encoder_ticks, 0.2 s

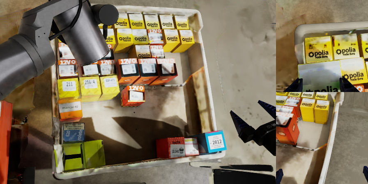R joints 49 -55 1 -131 -18 9 -70, 248 -322 239, 79 21 -57, 27 -96 2, 103. L joints -48 40 -54 -86 26 62 29, 511 167 176, 56 1 -83, 2 -100 1, 47. Camera 139 210 845, 23 -31 -92, -7 -95 31
2602,1424,2060,554,1840,2154,1251,103,1496,2504,1429,1074,2349,2759,2373,47

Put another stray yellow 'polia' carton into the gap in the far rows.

2602,1424,2060,554,1840,2154,1251,103,1509,2469,1413,1146,2323,2703,2375,36
